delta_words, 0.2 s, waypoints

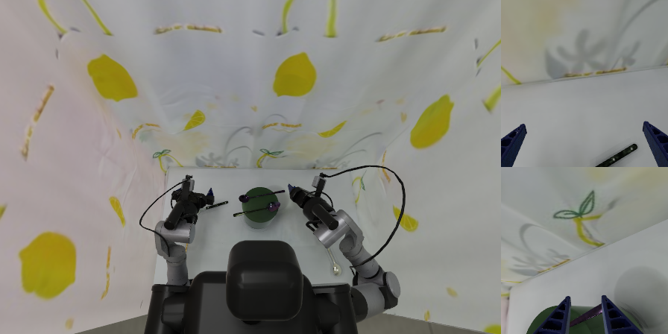R 176 1016 372, -31 57 76, 80 59 -12, 28. L -215 1069 386, 12 58 81, 99 -2 -14, 103. Camera 1299, 1 91 41, 100 -1 0

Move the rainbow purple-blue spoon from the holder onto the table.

R left 28 up 6 away 1 tipnear 7 cw 2 tipleft 3 close 1
